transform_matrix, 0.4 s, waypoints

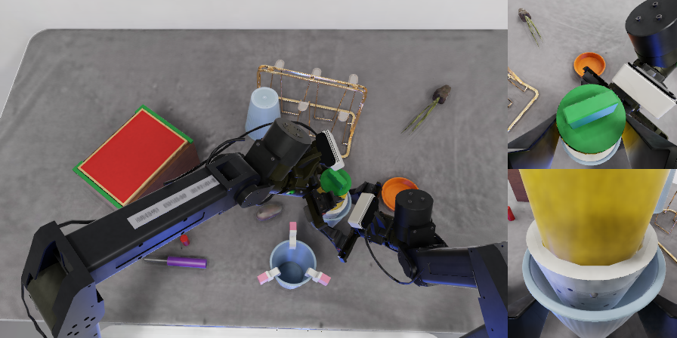R 307 -127 55, 46 79 -41, 87 -50 -1, 72. L 308 -122 177, 20 -71 -67, -96 -28 1, 55. Camera 1 -6 864, 44 3 -90, 2 -100 -3
right matrix: 0.210 0.865 0.455 0.307 0.353 -0.502 0.790 -0.127 0.912 -0.006 -0.411 0.055; gripper: 0.072
left matrix: 0.196 -0.960 0.202 0.308 -0.644 -0.281 -0.711 -0.122 0.739 0.009 -0.673 0.177; gripper: 0.055

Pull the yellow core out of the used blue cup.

right matrix: 0.207 0.869 0.450 0.304 0.353 -0.495 0.794 -0.125 0.912 -0.006 -0.409 0.056; gripper: 0.031
left matrix: 0.186 -0.962 0.200 0.305 -0.630 -0.273 -0.727 -0.122 0.754 0.009 -0.657 0.254; gripper: 0.014
